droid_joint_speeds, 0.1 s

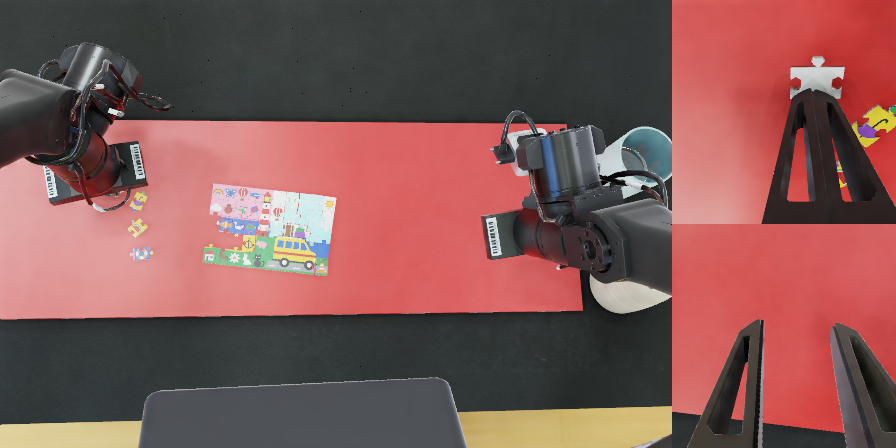R joints 12 98 -43 9 -4 2, 293 -275 82, 25 3 -97, 15 -99 1, 30. L joints -21 129 -85 36 3 -32, 361 190 23, -1 0 -100, 20 -98 0, 1. Camera 150 -3 852, 19 -9 -98, -4 -100 8

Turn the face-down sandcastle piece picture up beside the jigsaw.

[0.00, 0.00, 0.00, 0.00, 0.00, 0.00, 0.69, -0.01, 0.00, 0.01, -0.01, 0.00, -0.01, 0.98]
